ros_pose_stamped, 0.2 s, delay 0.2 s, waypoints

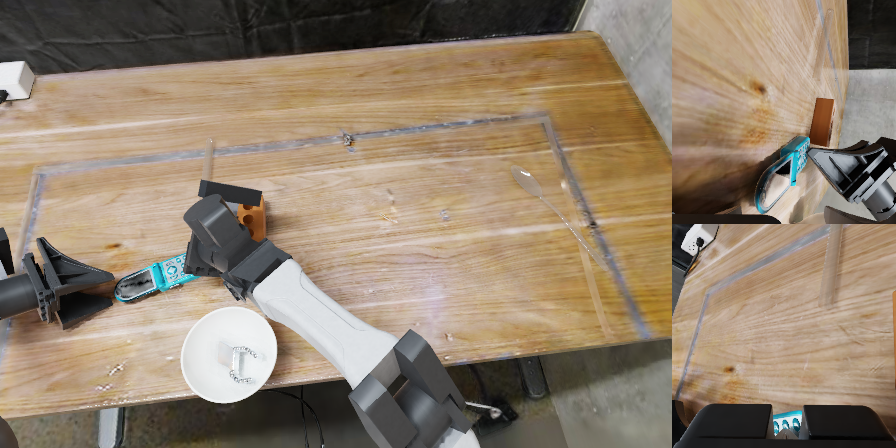R 518 200 31, 61 53 -59, 10 -79 -60, 0. L 473 331 42, 44 -79 -42, 19 -38 91, 73. Camera 151 2 753, 49 -7 -87, -14 -99 0
right_pose: {position: {x: 0.5179, y: 0.2003, z: 0.0312}, orientation: {x: -0.890, y: 0.056, z: -0.322, w: 0.318}}
right_gripper: {position: 0.0000}
left_pose: {position: {x: 0.4733, y: 0.3306, z: 0.0419}, orientation: {x: 0.819, y: 0.203, z: 0.138, w: 0.519}}
left_gripper: {position: 0.0726}

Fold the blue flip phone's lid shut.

right_pose: {position: {x: 0.5153, y: 0.1990, z: 0.0142}, orientation: {x: -0.892, y: 0.056, z: -0.321, w: 0.315}}
left_pose: {position: {x: 0.4836, y: 0.3046, z: 0.0689}, orientation: {x: 0.830, y: 0.189, z: 0.146, w: 0.504}}
left_gripper: {position: 0.0736}
